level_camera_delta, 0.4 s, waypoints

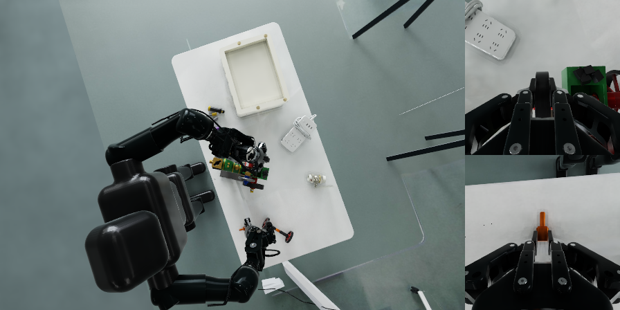R 74 1397 -321, -16 99 -5, -26 0 97, 18. L 152 1253 31, 45 89 -10, -24 1 -97, 21. Camera 1414, 0 100 4, 100 0 0

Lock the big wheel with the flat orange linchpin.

R501464504505497495482 L499501498499501500479
